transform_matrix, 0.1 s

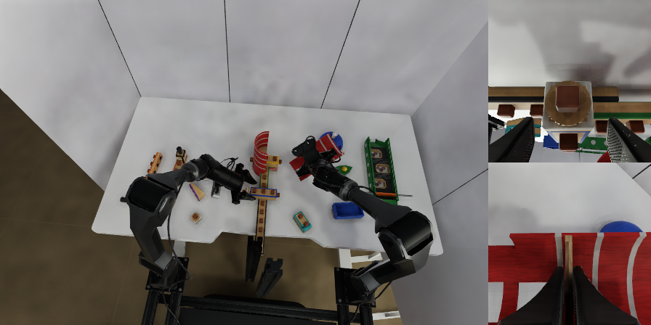R 388 -154 115, 71 0 -71, 44 -79 43, 5. L 273 46 50, 0 -71 -71, 100 -2 1, 55. Camera -149 49 993, 49 3 -87, 7 -100 1
right matrix: 0.553 0.437 0.709 0.388 0.617 -0.787 0.004 -0.154 0.560 0.435 -0.705 0.115; gripper: 0.005
left matrix: 0.023 1.000 -0.004 0.273 0.705 -0.019 -0.709 0.046 -0.709 0.014 -0.705 0.050; gripper: 0.055

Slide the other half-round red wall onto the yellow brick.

right matrix: 0.273 0.614 0.740 0.360 0.941 -0.329 -0.074 -0.159 0.198 0.717 -0.668 0.119; gripper: 0.000
left matrix: 0.062 0.998 -0.007 0.271 0.711 -0.049 -0.701 0.076 -0.700 0.039 -0.713 0.086; gripper: 0.053
